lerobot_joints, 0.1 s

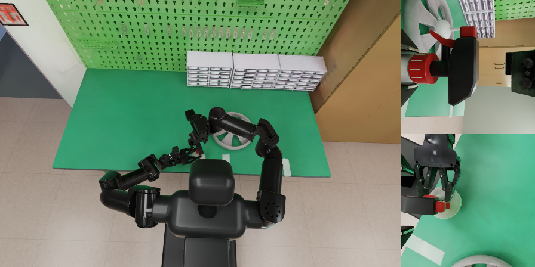R joints -86 -12 88 -81 -174 50 -88, 395 53 270, 0 1 -100, 47 -88 -1, 62. L joints -23 54 -69 -98 44 -21 -19, 395 49 143, 37 -92 -13, -93 -37 0, 36. Camera -151 36 1397, 48 1 -88, 5 -100 2
{"right_j1.pos": -85.8, "right_j2.pos": -12.3, "right_j3.pos": 88.2, "right_j4.pos": -81.0, "right_j5.pos": -173.8, "right_j6.pos": 50.0, "right_j7.pos": -87.6, "right_grip.pos": 58, "left_j1.pos": -22.8, "left_j2.pos": 54.5, "left_j3.pos": -68.8, "left_j4.pos": -97.5, "left_j5.pos": 43.6, "left_j6.pos": -21.0, "left_j7.pos": -19.4, "left_grip.pos": 34}

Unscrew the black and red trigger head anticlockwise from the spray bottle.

{"right_j1.pos": -85.8, "right_j2.pos": -12.7, "right_j3.pos": 88.5, "right_j4.pos": -81.1, "right_j5.pos": -174.3, "right_j6.pos": 49.8, "right_j7.pos": -88.0, "right_grip.pos": 58, "left_j1.pos": -23.0, "left_j2.pos": 54.4, "left_j3.pos": -68.6, "left_j4.pos": -97.6, "left_j5.pos": 43.6, "left_j6.pos": -21.1, "left_j7.pos": -19.5, "left_grip.pos": 0}
